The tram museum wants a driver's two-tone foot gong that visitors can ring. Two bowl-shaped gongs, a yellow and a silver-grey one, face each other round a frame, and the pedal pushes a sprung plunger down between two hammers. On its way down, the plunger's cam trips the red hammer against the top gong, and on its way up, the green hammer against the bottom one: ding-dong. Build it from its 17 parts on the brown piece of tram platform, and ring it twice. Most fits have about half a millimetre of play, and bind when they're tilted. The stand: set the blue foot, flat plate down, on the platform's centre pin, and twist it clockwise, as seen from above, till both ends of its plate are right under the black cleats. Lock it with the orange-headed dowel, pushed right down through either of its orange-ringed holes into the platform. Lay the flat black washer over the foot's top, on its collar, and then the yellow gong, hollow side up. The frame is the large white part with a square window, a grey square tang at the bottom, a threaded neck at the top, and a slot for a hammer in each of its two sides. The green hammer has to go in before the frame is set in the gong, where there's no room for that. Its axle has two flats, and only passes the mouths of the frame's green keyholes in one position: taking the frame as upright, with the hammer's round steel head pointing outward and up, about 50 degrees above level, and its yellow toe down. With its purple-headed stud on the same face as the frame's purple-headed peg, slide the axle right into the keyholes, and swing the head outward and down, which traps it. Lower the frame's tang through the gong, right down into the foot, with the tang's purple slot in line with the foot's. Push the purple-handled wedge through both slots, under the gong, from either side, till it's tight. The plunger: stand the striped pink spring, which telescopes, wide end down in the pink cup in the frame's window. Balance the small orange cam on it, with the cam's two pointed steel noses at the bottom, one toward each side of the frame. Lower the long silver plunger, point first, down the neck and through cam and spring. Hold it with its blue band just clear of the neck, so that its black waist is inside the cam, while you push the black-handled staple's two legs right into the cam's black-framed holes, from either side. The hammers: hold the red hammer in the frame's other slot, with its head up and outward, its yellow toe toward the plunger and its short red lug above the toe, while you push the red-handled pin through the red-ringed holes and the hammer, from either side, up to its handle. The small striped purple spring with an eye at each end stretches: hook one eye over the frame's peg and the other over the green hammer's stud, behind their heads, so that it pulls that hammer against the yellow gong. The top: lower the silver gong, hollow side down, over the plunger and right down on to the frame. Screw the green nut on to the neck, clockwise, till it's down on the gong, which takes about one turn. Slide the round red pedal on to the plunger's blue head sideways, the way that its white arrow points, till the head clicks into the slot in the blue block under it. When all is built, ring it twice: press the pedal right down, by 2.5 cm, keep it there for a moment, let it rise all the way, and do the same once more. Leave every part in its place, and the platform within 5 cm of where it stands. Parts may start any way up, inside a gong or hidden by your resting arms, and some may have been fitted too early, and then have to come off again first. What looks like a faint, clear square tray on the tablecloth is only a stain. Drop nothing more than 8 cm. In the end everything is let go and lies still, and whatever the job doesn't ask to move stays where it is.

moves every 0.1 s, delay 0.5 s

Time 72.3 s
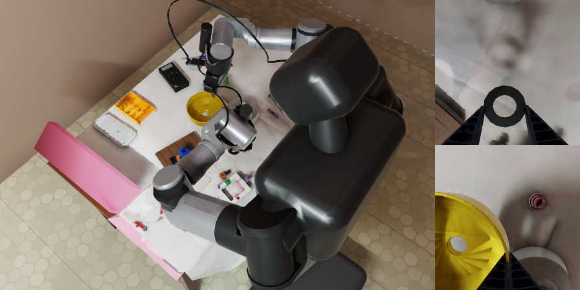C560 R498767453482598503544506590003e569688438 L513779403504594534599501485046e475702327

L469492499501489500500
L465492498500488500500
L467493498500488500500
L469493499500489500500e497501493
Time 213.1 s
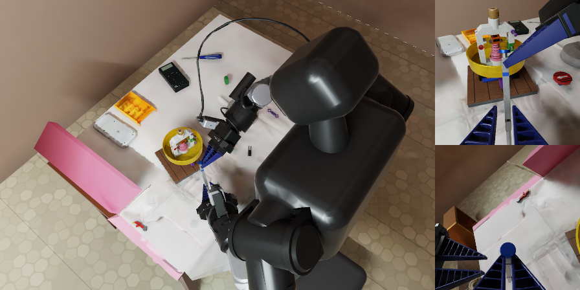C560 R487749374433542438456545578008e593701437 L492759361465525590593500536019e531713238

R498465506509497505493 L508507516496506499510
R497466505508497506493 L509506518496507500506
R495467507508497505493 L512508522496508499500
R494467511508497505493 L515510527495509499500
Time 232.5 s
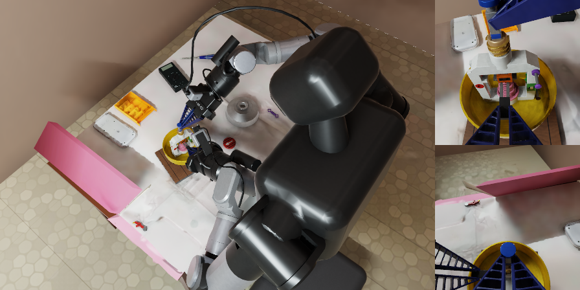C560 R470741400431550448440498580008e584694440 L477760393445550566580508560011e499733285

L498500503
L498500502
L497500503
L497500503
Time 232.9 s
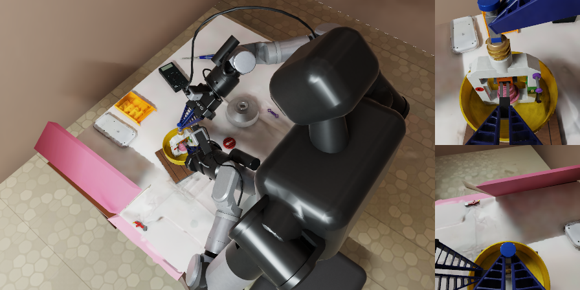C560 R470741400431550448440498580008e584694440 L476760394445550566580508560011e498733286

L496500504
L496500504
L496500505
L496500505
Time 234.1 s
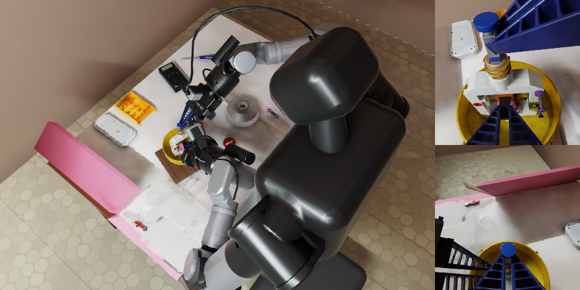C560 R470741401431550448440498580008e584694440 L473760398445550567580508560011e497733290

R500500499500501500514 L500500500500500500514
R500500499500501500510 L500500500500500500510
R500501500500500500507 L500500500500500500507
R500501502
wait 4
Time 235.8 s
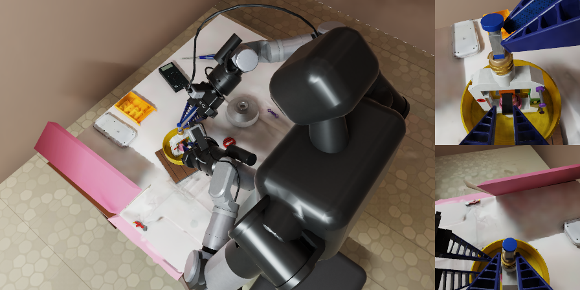C560 R475738404430550449440498580018e588691441 L476757393444550566579509560020e497733286

R520508507494507491511 L483510472496493492511
R519508507495507492507 L482510473496493493507
R520509507495507492500 L482510473496493493500
R521510507495508491500 L482511472496492492500e501497487
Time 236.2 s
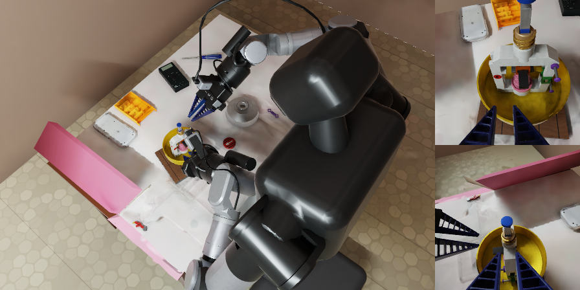C560 R481738408431553451447508584018e594688443 L473760384445558560576505565020e497732282

R519509507495508492500 L482510473497492493500e502498488
R519508507496508492500 L483510473496493492500
R521509508495509491500 L481511471495493492500
R519508507496507492500 L480510473496492494500
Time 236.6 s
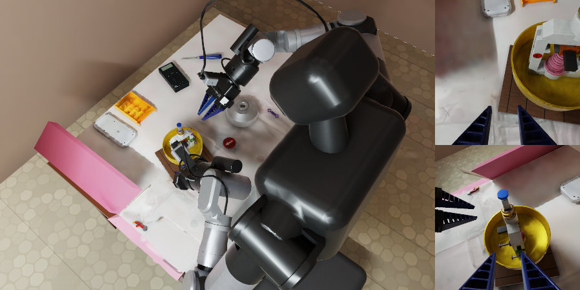C560 R489741411432558454458521588029e600684443 L466765373447568551570502571031e496731276

R519509507496508492500 L482512472496492493500
R521509507496509492500 L482513471496492492500
R520509507496508493500 L481511472495493493500
R519509507496508493500 L482511472495493492500
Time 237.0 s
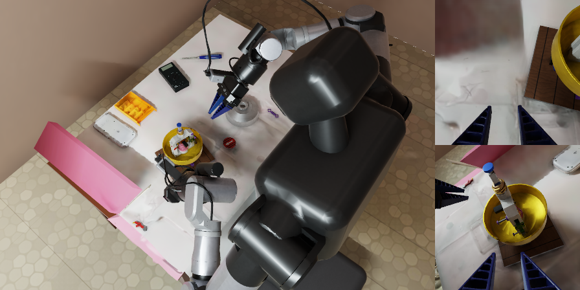C560 R497744415434563459473532591029e605680444 L459769362451577541562498578031e495729272

R520509508496510492500 L481511471496492492500
R519508507497509492500 L481510472496493493500
R518508507497509492500 L482512472495493493500
R518508507496509492500 L481512471495492493500
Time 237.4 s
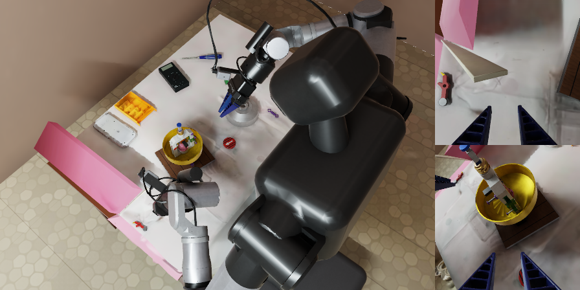C560 R505747418437568462488539591029e610676443 L453775350456584531553497584031e493727268

R517507506497509493500 L482510473495493493500
R522509508497511491500 L489505485497496496500
R526511510496513490500 L495500496
R528512511496515490500
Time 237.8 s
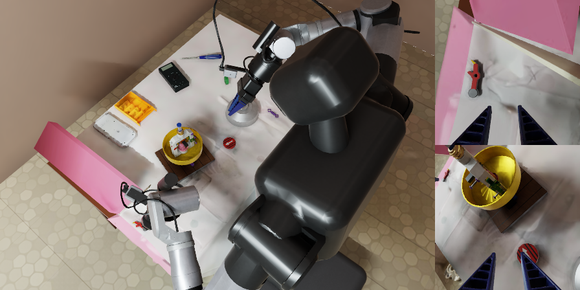C560 R513750422440573468506545589029e613671443 L446780339464591521544497590031e490724266

R528512511497515490500
R528511510497514490500
R528511510497515490500
R527511510498516490500
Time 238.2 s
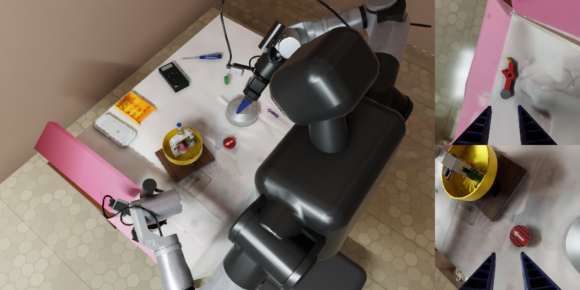C560 R521753426445579473527547584029e616667442 L441782332469594515539499592031e488723265

R525511509498515490500 Le495495496
R525510509498515491500 Le494494496
R527510511499516491500
R527511510499516491500 L501501501
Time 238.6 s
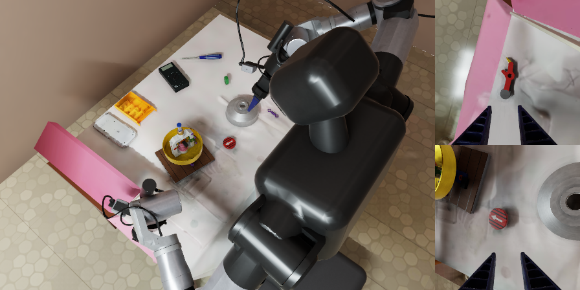C560 R534758432453586483556544570029e620662440 L441782332469594515539498592031e487722265

R527511509499516491500
R527511509499516491500
R526510509500516492500
R526510509501516492500
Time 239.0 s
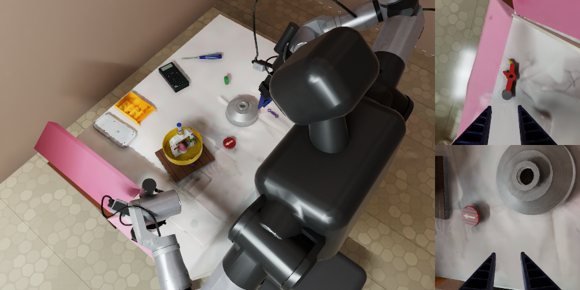C560 R543762436461591491574538555029e622659439 L441782332468594514538499592031e487721264

R527510509500516492500
R527511509501516492500 Le496495497
R528511511502517492500 Le495495496
R528510509502516493500
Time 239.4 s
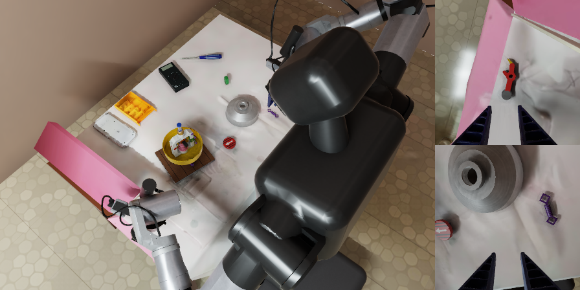C560 R555766442472596500591527531029e624656437 L441782332468594515539499592031e486721264

R528510509502516493500
R526510508502517493500
R525510509503517493500
R525511509504516493500
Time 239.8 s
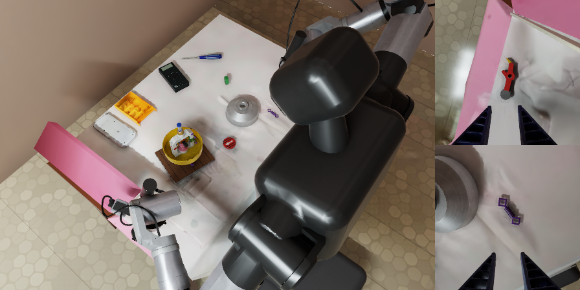C560 R564770446482598507598517510029e625656437 L441782332468594515538499592031e486720264

R526511509504516493500
R526510509504517494500
R526510509505516494500
R517507504503509496500
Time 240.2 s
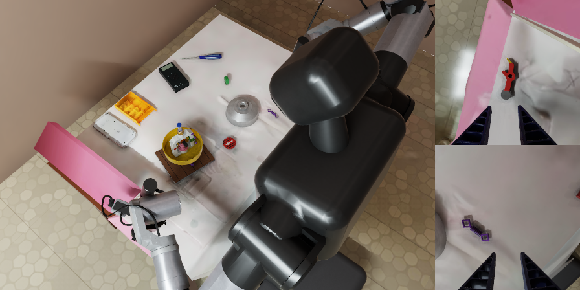C560 R575773450494599514599508485029e625656437 L441782332469594515539499592031e485720264

R514506503502508497500 Le496495497
R516507505504511497500 Le496495497
R516507504504510497500
R513506502502507497500
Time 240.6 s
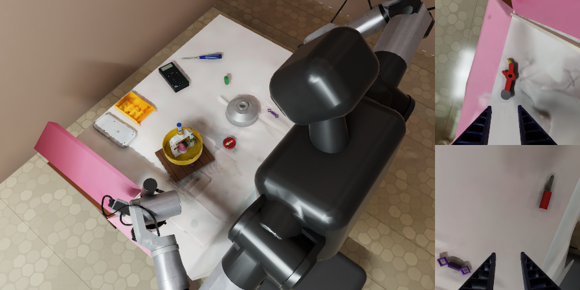C560 R585777455508597521592501461029e625658437 L441782332469594515539499592031e485720264

R510505503502506498500
R509504502502505498500
R508504501501504498500
R507503501501504499500
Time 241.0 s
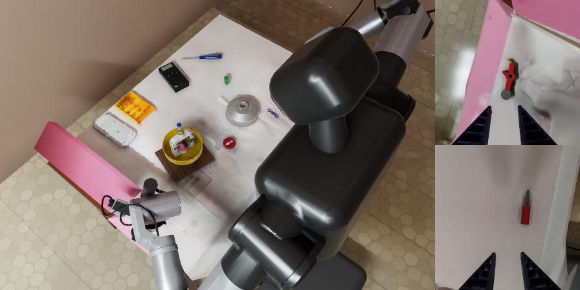C560 R591779458515596525585500448029e625660437 L441782332469594515538499592031e484719263

R507503501501504499500
R507503501501503498500
R507503501501503498500
R504503499
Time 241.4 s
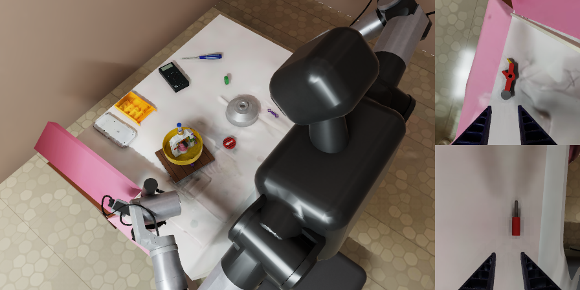C560 R594780459519595526582499443029e625661438 L441782332469594515538499592031e484719263

R503502498
R502501498
R502501499
R501501499
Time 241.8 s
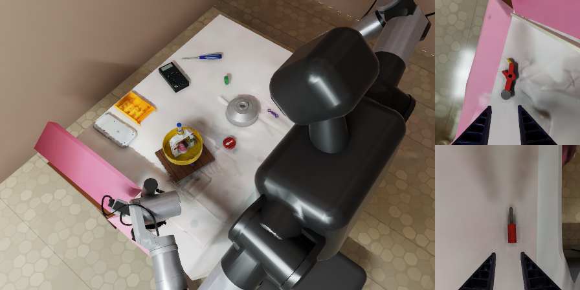C560 R596781460522594527579499438029e625662438 L441782332469594515538499592031e484719263

R501501499
R501501499
R501501498
R501501498
R501501498
R501501498
R501501498
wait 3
R501508501 L500507501501500501500
R502514502501499500500 L499513501501500502500
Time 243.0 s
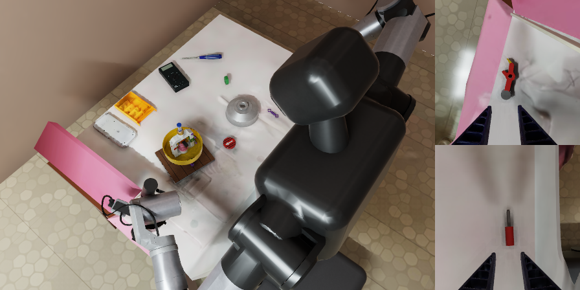C560 R597781460523594527578499438029e624663438 L441782332469594515538499592031e484719263

R503514502 L501515499499500502500
R502507501 L500508499
R501505502 L500507499
R501507503 L499507499500500501500
R502507502501499500500 L500508499
R502506502 L501507499
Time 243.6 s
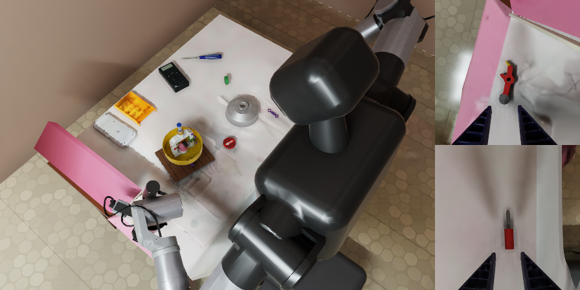C560 R598786460522593528579499439029e624665438 L440786333466593515539499592031e485720263

R501505500 L500506499500500501500
R501505501 L500506499
R501506502 L501506499
R501504502 L500504499
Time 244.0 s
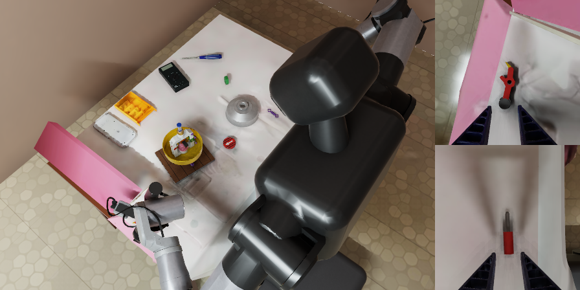C560 R598788461522593529580500440029e624668439 L440789333465592516539499592031e487721263

R500502501 L500503499
R500500501
R501500501500500499472 L500501499500500501469
R501500501501500499472 L500500499500500501469
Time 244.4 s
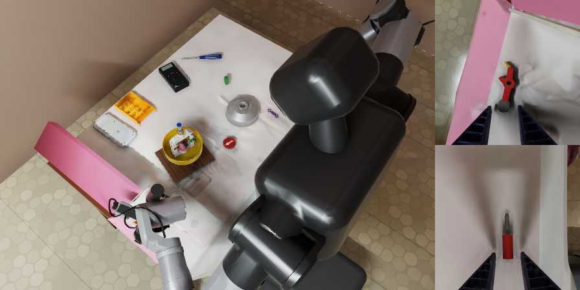C560 R598790460522593529580500440029e624669439 L440791333464592516539499592031e487721263

R500500501501500500485 L502500500500500500482
R499500500500500500491 L501500500500500500487
R500500500500500500491 L501500500500500500487
R500500500500500500491 L501500500500500500487
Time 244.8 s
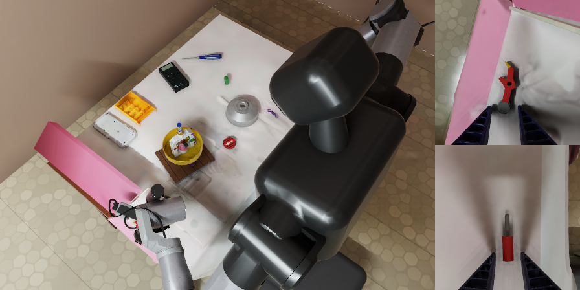C560 R599791460523593529580499440016e623670439 L440791333464592516539500592018e487721263

hold
hold
hold
hold
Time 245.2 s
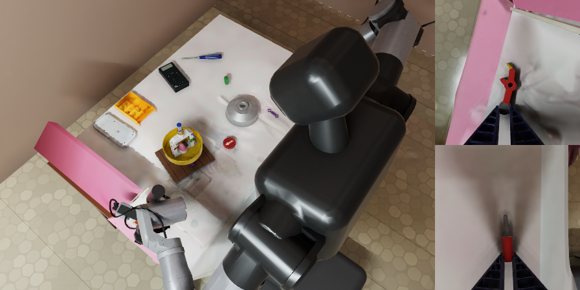C560 R598791461523593529580500440010e623670439 L440791333464592516539499592013e487721263

L500486500500501501490
L501472500499501502490
L500468503498505509490
L501470507497509514490
L507475506496510515490
L506476505496510515490
L508477505495511514490
L506476505495511515490
L506477507495511515490
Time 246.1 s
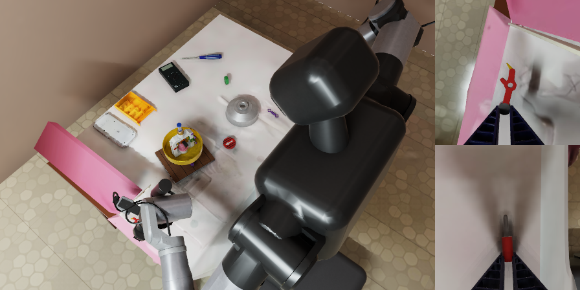C560 R598791461523593529580500440010e623670439 L440780334454587515544508589013e486720262

L506478506495512514490
L507478506495512514490
L506477505495512514490e503500497
R500485501 L507479507494512513490e504501496
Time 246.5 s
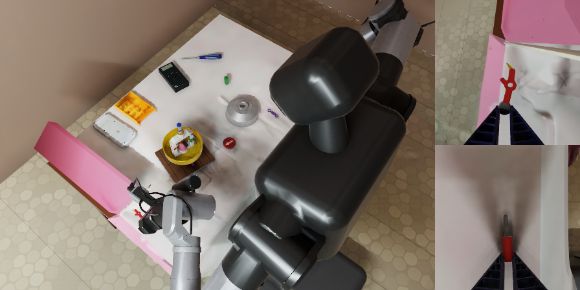C560 R598791461523593529580500440010e623670439 L442769335437576518553525581013e486719260

R500469500 L506480506494512513490
R496462503 L506483506495511511490
R493463501 L505485507496509510490
R493464501 L504486507497508509490e506502496
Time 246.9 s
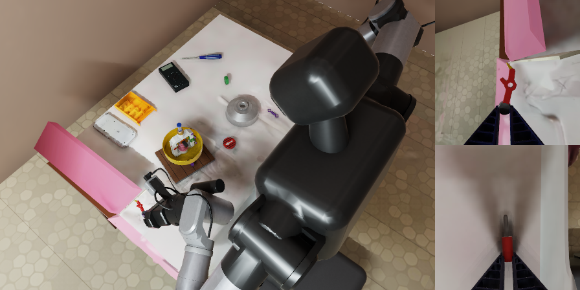C560 R598791461523593529580500440010e624668438 L444759338425562525558543569013e486718259

R483470497501495503491 L503487507496508508490e508502495
R472477493501492506491 L503489507496508508490
R469480491500491507491 L504489508496508509490
R467484491501490507491 L504490509496509509490
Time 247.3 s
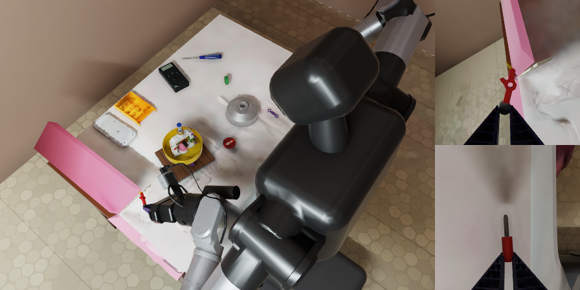C560 R599778460523593529579499439010e625660437 L446752340420550532559558556013e487717257

R465487490501490507491 L503490512496509509490
R465489489501491507491 L503490511496508509490e501500499
R478493495501495505491 L502495507497505505490e504502498
R478494492500494505491 L502499506497505504490
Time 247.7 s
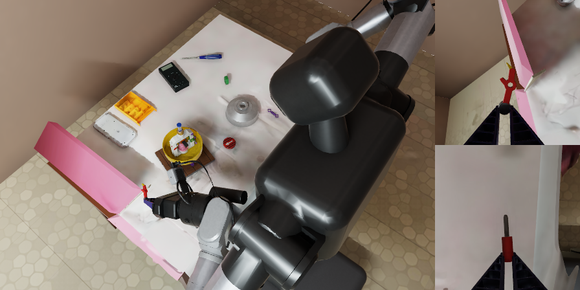C560 R590768457515594530584504447010e626653435 L448746343418542539556568546013e488717256

R471492489501492506491 L500496510496507507490
R464491486501490508491 L501496512495508509490
R479494492500494505491 L500497508497505506490
R479495491500495505491 L500499508497505505490
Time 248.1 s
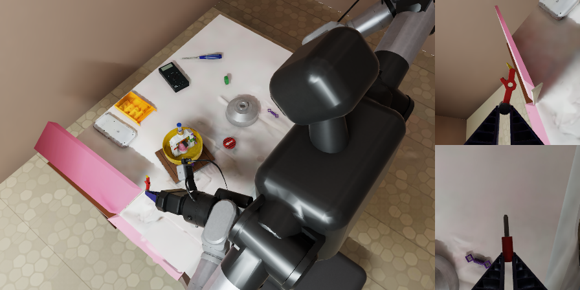C560 R578764454504594533589512457010e626651435 L449743347418535546553576537013e487716256

R471493487501493507491 L501498512496507508490
R466492483501491508491 L501499513495509509490
R467492482501491508491 L500502513495509509490
R467493481501491508491 L499502514495508509490
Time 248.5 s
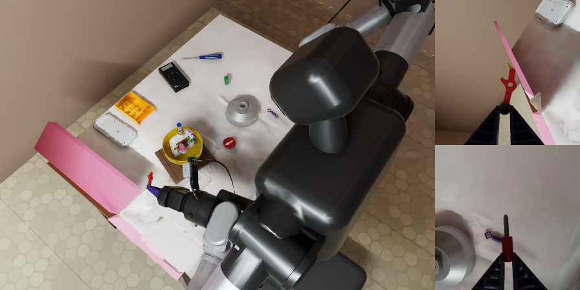C560 R568761449493594533592519466010e625652436 L450741351420529552549582529013e486716256

R467493481500491508491 L500503514495508509490
R481495490500495505491 L500501508497505506490
R480495489501495505491 L499503507496505505490
R473494484501493507491 L499503512495508508490
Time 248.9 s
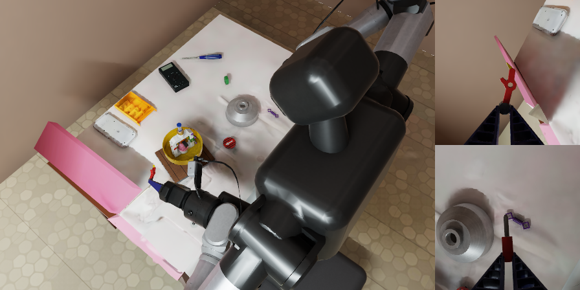C560 R556759443480592532593529477010e624655437 L451741356423523560541589519013e484714256

R468493479500491509491 L499504513495508509490
R469493480500492509491 L499505512495508509490
R470494479500492509491 L499505513495509509490
R470494479501492508491 L499506513494509509490
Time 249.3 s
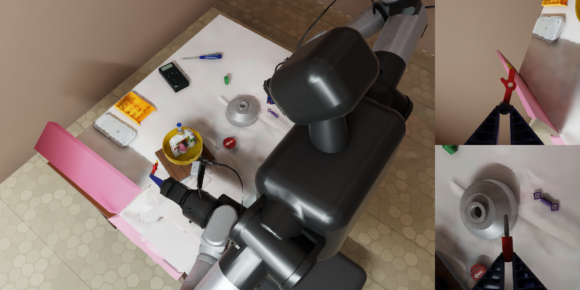C560 R546757437469590531592536486010e622658439 L451742361427520566534593510013e482713257

R471495478500492508491 L499506512495508509490
R470494479500492509491 L498505512495508509490
R471494479500492509491 L498506511494508509490
R471495479500492509491 L498505512495508509490
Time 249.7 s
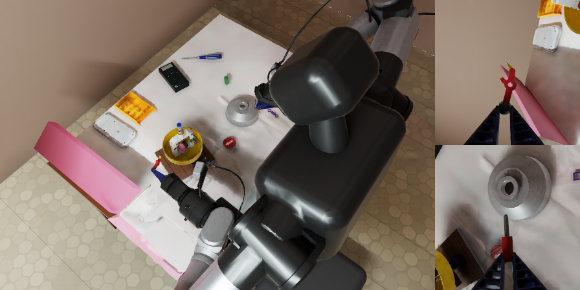C560 R533755429454585526588548498010e619664441 L452743366434515573523597501013e480712258

R471496479501493509491 L499507512495509509490
R472496480500493509491 L499506512495509509490
R474497480500493508491 L498506512494508508490
R473497480501493508491 L498505512494508508490
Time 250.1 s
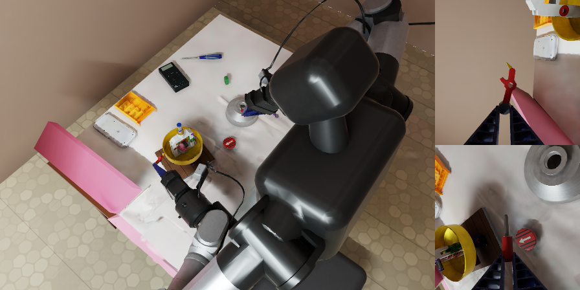C560 R521753420441578520581558508010e614672442 L452745371442513580510599492013e477710260

R473497479500493509491 L498505511495508509490
R473498480500493509491 L498506511495508509490
R473499480500493508491 L498506511495508509490
R473499480500493508491 L497505511495508509490
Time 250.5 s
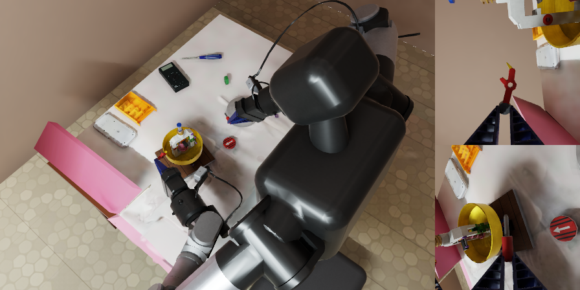C560 R508751411429569514571569517010e610682442 L453748377451512586497599484013e474708262

R473502480500493509491 L497507511494508508490
R473505480500494509491 L498507512494509509490
R474507481500494508491 L498506512495509509490
R476514483500496505491 L497511508496505506490
